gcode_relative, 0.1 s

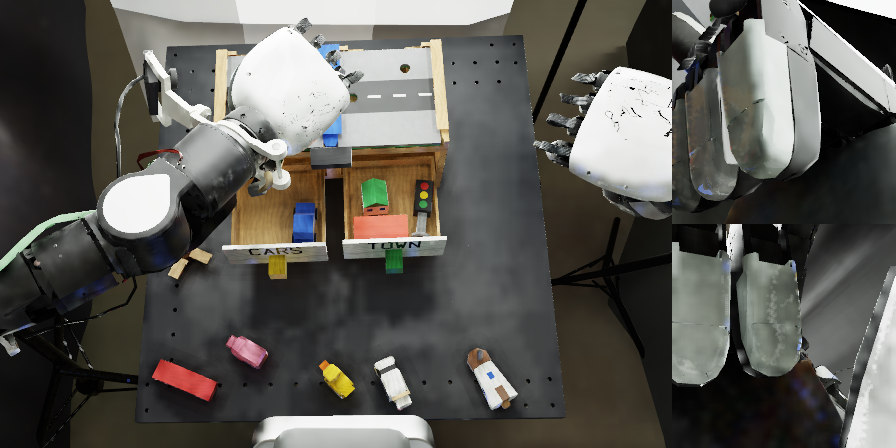R 412 -217 209, -12 31 -94, -51 -84 -21, 28, tips 39 99 68, 41 45 73, 22 74 4, 36 74 -10, 49 73 -28. L 496 65 179, 27 -10 -96, 77 -58 28, 46, tips 24 -106 85, 22 -33 87, 23 -73 23, 39 -70 12, 57 -68 2. Camera 129 -10 839, 35 4 -94, 0 -100 -5

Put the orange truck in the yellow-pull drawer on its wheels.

T1 G91 G1 X0.0 Y0.0 Z0.0 A0.0 B0.0 C0.0 S34.6
T2 G91 G1 X8.4 Y9.7 Z2.2 A2.4 B1.2 C6.4 S43.3
